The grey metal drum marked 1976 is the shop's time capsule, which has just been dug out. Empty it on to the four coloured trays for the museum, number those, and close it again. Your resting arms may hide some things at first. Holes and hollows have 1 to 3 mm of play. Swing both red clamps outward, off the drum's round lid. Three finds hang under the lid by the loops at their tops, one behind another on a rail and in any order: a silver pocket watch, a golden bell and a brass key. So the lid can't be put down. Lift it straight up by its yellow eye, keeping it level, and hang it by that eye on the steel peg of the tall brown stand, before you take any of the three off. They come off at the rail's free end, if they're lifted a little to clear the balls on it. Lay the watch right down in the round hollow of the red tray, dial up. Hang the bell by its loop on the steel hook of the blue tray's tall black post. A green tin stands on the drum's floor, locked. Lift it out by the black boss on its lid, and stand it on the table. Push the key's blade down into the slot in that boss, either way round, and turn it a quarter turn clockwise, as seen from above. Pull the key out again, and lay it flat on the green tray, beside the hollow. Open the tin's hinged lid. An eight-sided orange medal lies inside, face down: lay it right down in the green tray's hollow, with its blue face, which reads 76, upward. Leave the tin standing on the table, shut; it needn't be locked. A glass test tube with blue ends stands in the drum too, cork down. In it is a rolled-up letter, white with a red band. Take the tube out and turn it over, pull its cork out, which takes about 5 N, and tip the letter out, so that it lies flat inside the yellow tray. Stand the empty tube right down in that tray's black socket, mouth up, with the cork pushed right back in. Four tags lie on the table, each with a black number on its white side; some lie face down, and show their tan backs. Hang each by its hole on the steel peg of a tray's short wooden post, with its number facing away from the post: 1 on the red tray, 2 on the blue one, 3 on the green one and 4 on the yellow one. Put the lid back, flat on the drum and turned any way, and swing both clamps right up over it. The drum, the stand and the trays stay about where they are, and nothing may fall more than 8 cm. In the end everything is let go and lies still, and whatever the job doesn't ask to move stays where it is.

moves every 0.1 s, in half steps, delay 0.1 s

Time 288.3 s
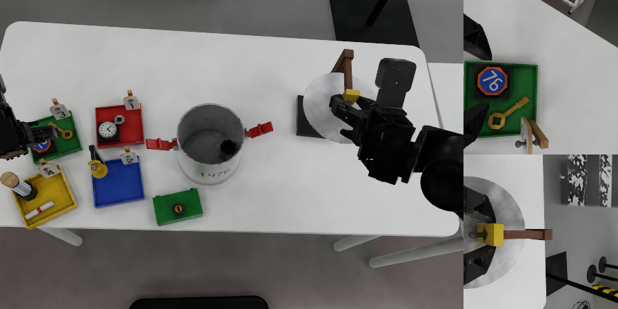C567 R578675360506565576600499493030e628626248 L398727349485593534593501538055e394630255

hold
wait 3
R500492500
R500486500
R501488487
R504492474
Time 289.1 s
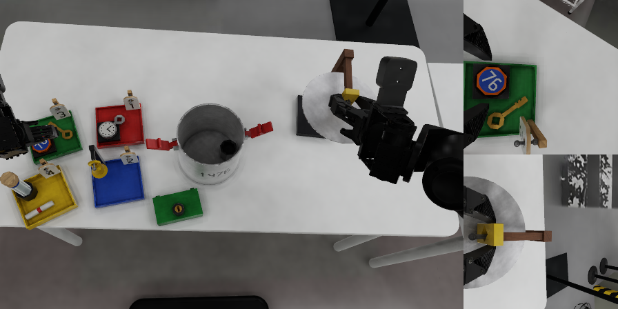C567 R577674360505565576600500494030e628625248 L398727349485593534593501538055e394630255

R502498481
R500500482
R501500479
R499500480
R500498490
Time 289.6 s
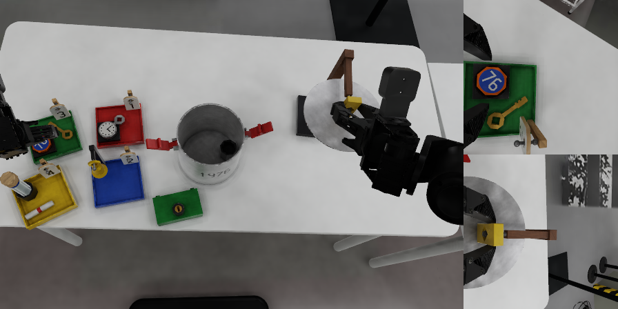C567 R577673354505565576600499493030e631623244 L398727349485593534593501538055e394630255

R502498489
R501498487
R501498485
R501498485
R502500489
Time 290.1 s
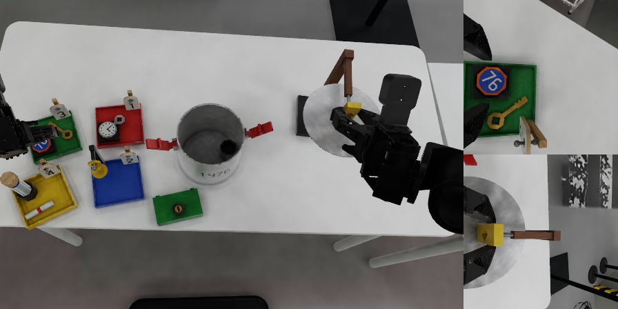C567 R577673351505565576600500494030e632622243 L398727349485593534593501538055e394630255

R503502493
R503500497
R506500499
R506500499
R504500499
